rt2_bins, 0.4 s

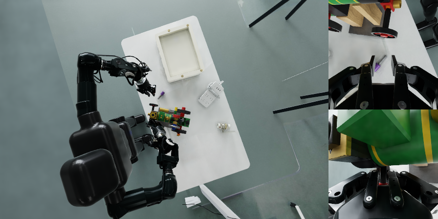R 248 97 102, -18 68 -71, 69 -42 -58, 15. L 300 256 127, 19 -54 -82, -88 28 -39, 34. Camera 334 84 1414, 1 4 -100, 95 -32 0

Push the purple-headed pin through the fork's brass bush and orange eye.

0 128 128 128 128 128 128 255 150 128 113 167 136 90 156
